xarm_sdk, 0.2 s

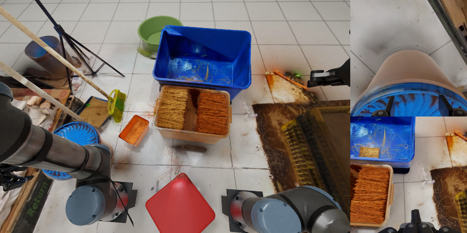R 372 -380 671, 47 -3 -88, -3 -100 2, 0. L 87 692 333, 22 -16 -96, 59 81 0, 60. Camera 71 -3 1015, 44 5 -89, 6 -100 -3
right.set_servo_cartesian([372.1, -379.6, 670.8, 179.0, -28.1, -1.2])
right.set_gripper_position(0)
left.set_servo_cartesian([86.9, 691.7, 332.6, 179.9, 15.9, 144.2])
left.set_gripper_position(585)

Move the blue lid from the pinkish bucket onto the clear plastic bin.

left.set_servo_cartesian([83.8, 691.7, 330.2, 180.3, 15.9, 145.2])
left.set_gripper_position(581)
